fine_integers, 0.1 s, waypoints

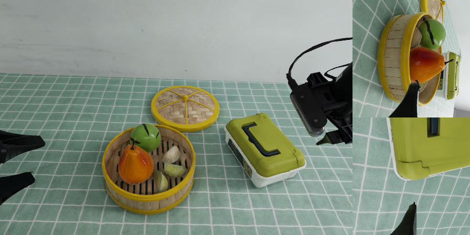R 421 -270 171, 35 0 -94, 90 27 33, 79. L 291 262 182, 69 -59 -43, 21 -40 89, 80. Camera 27 18 530, 74 0 -67, 2 -100 2
42060,-26964,17102,17134,22717,3072,7932,29085,26175,18166,19523,7048,6483,8011

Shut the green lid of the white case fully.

41219,-27818,18068,17133,22782,3053,7974,29098,26128,18192,19570,6927,6385,7966
